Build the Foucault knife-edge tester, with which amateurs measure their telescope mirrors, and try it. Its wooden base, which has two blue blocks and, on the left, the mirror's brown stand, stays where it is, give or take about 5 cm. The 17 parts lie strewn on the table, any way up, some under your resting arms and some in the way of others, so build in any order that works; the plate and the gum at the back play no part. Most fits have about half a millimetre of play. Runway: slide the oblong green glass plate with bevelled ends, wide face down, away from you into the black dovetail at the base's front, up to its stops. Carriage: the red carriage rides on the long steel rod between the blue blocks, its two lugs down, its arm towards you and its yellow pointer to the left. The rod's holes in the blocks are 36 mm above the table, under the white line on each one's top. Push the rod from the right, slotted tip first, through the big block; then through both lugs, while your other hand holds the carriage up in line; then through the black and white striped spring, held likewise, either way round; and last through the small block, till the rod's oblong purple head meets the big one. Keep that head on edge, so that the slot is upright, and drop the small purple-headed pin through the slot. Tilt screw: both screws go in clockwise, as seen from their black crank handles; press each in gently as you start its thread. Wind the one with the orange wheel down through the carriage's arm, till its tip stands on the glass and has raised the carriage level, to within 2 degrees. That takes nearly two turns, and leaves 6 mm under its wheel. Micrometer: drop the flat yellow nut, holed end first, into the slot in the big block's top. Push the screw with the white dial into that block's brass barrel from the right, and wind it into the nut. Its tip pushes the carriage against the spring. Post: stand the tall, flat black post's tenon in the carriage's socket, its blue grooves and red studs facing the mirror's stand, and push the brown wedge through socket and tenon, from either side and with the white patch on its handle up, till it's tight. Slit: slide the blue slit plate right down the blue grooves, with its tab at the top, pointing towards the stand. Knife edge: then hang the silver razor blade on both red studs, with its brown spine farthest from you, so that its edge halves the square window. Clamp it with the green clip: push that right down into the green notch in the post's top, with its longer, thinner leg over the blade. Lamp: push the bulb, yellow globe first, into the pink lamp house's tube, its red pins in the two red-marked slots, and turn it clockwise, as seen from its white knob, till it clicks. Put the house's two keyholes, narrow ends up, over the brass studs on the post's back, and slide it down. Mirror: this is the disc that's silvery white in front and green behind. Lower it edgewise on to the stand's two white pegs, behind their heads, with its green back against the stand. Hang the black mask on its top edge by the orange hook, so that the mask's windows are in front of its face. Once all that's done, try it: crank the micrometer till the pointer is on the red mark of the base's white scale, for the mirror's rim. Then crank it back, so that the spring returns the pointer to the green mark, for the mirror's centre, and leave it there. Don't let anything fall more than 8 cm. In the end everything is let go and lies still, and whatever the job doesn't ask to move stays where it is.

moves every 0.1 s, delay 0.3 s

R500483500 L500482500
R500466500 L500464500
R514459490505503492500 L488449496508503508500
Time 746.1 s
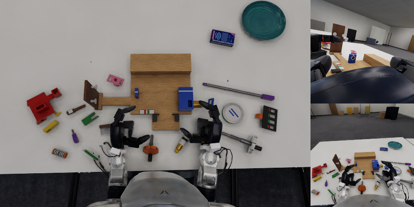C577 R531680279418479553556480580094e537685199 L488682274590477536458471586094e469682200

R527461480509506483500 L478444493515507515500
R538472480511507474500 L464443499519505521500
R542478485512507470500 L457443506520502522500
R543480496512506468500 L453445514518498522500
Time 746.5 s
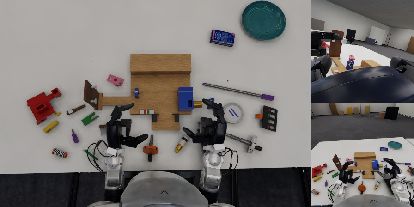C577 R533670277417481553556474579094e539685199 L486670274592479532462464585094e466681199

R544478504512505467500 L452447518516495520500
R546471515512506467500 L452446521513492518500
R549466521512508469500 L451447523511489516500
R549459523512510474500 L452446524510487513500
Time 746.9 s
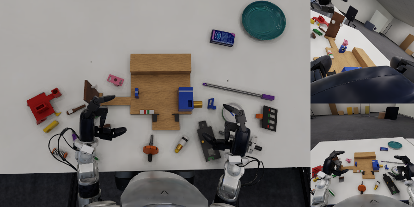C577 R546662273418504557545445570094e550684197 L473651277597499524480436574094e451679208

R549455523512510479500 L452445524509486511500
R547450520511510487500 L454444522509484508500
R546446518510509493500 L455443520509483506500
R540442513509504503500 L460448514508484504500
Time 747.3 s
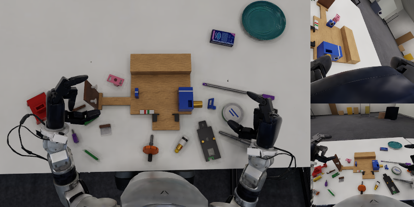C577 R561649280427525563524422558094e564679208 L460632285593514534489422562094e439670222

R535439510509500511500 L463453511507484502500
R520444506507490518500 L475472505505489500500
R507450504505482521500 L484486502503493500500
R502470501503486515500 L491494500502496500500
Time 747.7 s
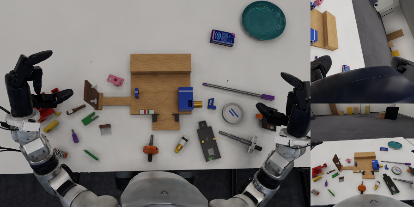C577 R574630287433523570520414547094e574670221 L448613292586517549487415551094e433659232

R503487500501494508500 L492493499502497500500
R504496498500499503500 L493493498502497500500
R504495498 L494493498502497500500
R504495498 L495493498
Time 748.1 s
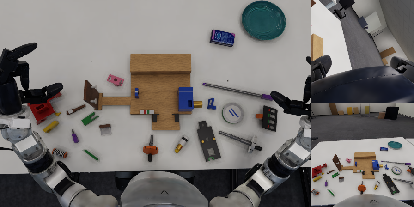C577 R575615289420505560529416545094e576663230 L444609293583516554485414549094e432655234

R504494498 L497495499
R503494498 L498498499
R502495498
R502497498
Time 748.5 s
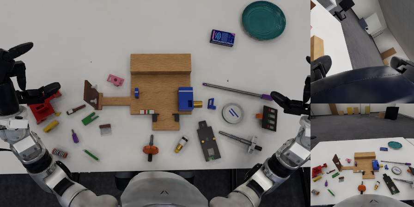C577 R576616289420505559529416546094e576663230 L443608293582515555484413547094e432655234

R501498499
hold
hold
hold
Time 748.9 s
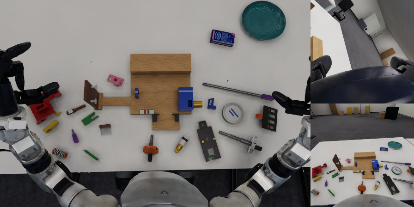C577 R576615289420503559530416546094e576662230 L443607293582515556484413547094e432655234

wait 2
L500523501493499511460
L500547502487498522460
L501566497482499529460
L501570492481501529460
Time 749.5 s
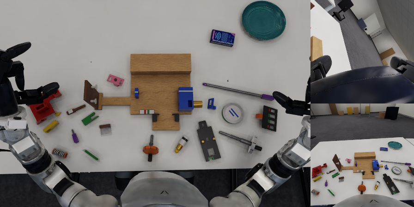C577 R576614289420503560530416545094e576662230 L443609293581517556484413548090e431655233

L501570484481504527469
L502567479481506525481
L501565473480508522492
L500563469479508521500
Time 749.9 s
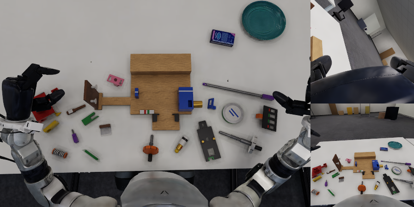C577 R576614289420503560530416545094e576662230 L442632291569553549510426566042e429657224

L499561465479509519500
L499560463479509518500
L498558459479509516500
L498558457478509515500
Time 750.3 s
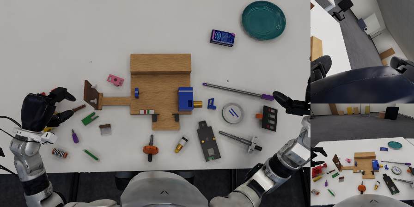C577 R576614289420503560530416545094e576662230 L441657281554580526533452581029e429659213

L498552457479509512500
L498548458480508510500
L498539464483506508500
L498532469486505506500
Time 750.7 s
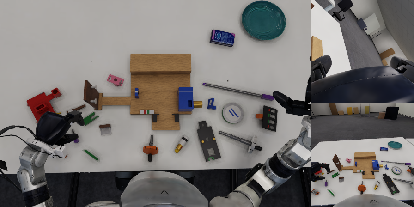C577 R576614289420503560530416545094e576662230 L440679266536593497549484585029e429658204

L499525479491503503500
L501523485494501501500
L501514492
L500507496
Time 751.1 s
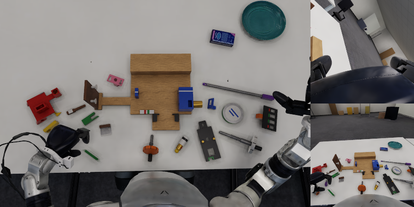C577 R576614289420503560530416545094e576662230 L439692254524594476557506582029e430658200

L500502498
L500501498
hold
hold
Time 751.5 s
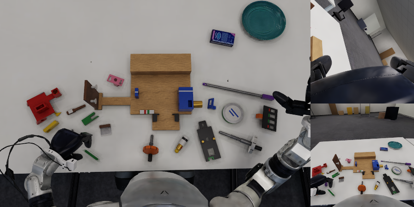C577 R576614289420503560530416545094e576662230 L439696252523593472558510581029e431659199

hold
hold
hold
L501502500
L502505500
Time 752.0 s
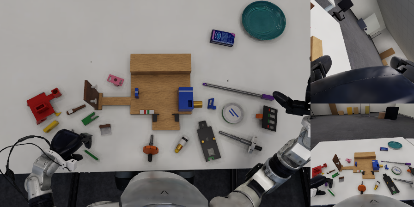C577 R576614289420503560530416545094e576662230 L439697251523593472558510581029e431659199

L502507500501500500500
L502508499
L502508500
L502508499
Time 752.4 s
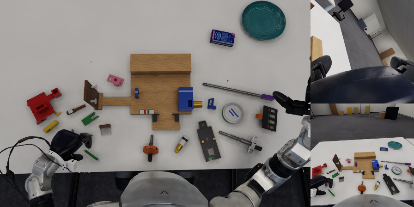C577 R576614289420503560530416545094e576662230 L440697252525593473557508582029e432660199

L501509499
L501509499
L501509500
L501509500
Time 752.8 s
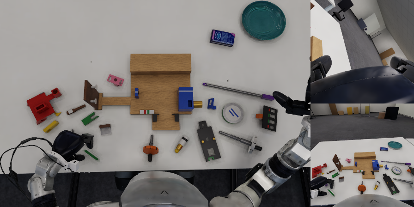C577 R576614289420503560530416545094e576662230 L440700251525593474557508582029e432661199

L500506500
L500503499
hold
hold
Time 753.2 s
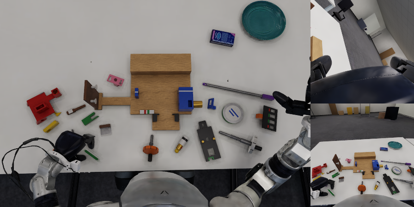C577 R576614289420503560530416545094e576662230 L440703251525593474557508582029e433662199

L501498500
L501496500
L501496500
L500496501
L500498501
hold
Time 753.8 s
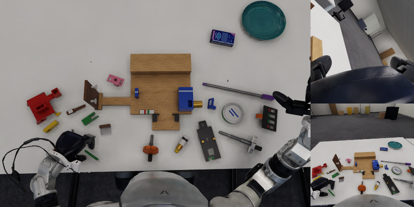C577 R576614289420503560530416545094e576662230 L441703251524593473557509582029e433662199

hold
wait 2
L500499500500500500473
L500499500500500500473
L500499500500500500483
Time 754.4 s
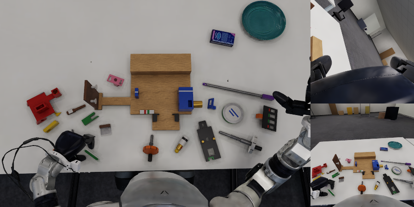C577 R576614289420503560530416545094e576662230 L441702251524593473557509582029e433662199

L500500500500500500495
L500500500500500500495
L500500500500500500495
hold
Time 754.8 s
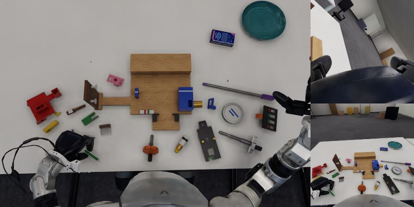C577 R576614289420503560530416545094e576663230 L441702251524593473557509582009e433662199

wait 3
R485514505497499499460 L500489500
R469528510494497498460 L500479500
R455541511491495497460 L511475511510498499495
R451545509489494498474 L522477523521495498495
R450546502489494500485 L529481533530496501495
R451547497489493501494 L528484537534498506495
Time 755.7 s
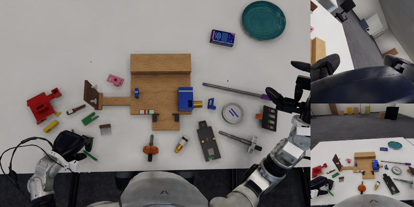C577 R570620291418506557529418550065e574666229 L441698251524593474557508582009e433661198

R451546489489493503500 L528484539536500508495
R452545485489493505500 L529483537536501509495
R452542478488493508500 L531482533536503508495
R453540473487493509500 L534480532536504508495
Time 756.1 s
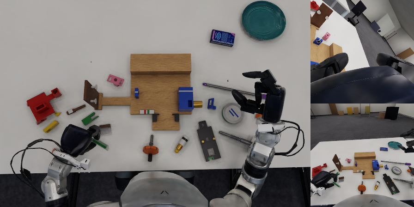C577 R553637292414512549526427563045e568674224 L451691262525596509553478582009e439668196

R456535467487494510500 L538478529536506507495
R458530465486494511500 L541476527536507506495
R464521468488495511500 L544474522536509505495
R469515472490497510500 L548473519536510505496
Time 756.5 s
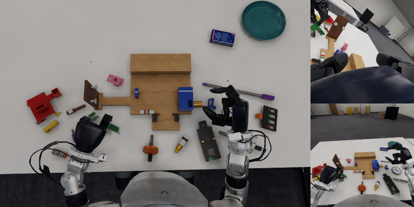C577 R537653284409510540527441576045e560682215 L461684274520584550557448564009e449676200

R473508484494498507500 L551474514535511504496
R475503494497499504500 L553473511535512504496
R484500499 L555473503534513504496
R492500498 L557473498534514504496
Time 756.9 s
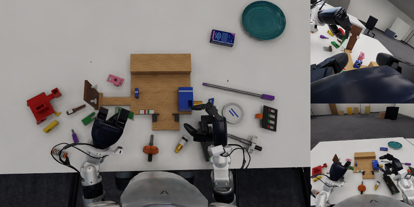C577 R525661275406503535530457585045e554684204 L475674283523555580563429531009e457681205

R497499498 L557476490534516504496e496499521
R498499498 L556477485534517504496e484495527
R498499498 L549484480529516503496
R498499498 L541488478524513502496
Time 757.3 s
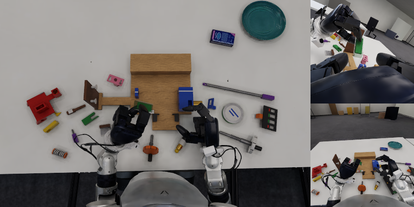C577 R520662274406502534530459586045e551685205 L491664284533519593567426491009e462683212

R498499498 L526495484514508501496
L516497490507505501496
L509499494502503500496
L508498495502503500496
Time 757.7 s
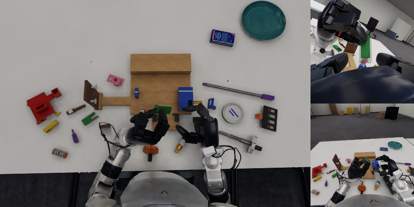C577 R520662274406502534530459586045e551685205 L505659279547491588565437458009e458681220

L508497496502503500496
L508497496502502500496
L506498497
L504499498
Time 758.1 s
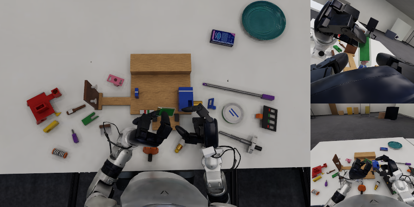C577 R520662274406502534530458586045e551685204 L506659278548488587565438456009e457681221

L502499499
hold
hold
hold
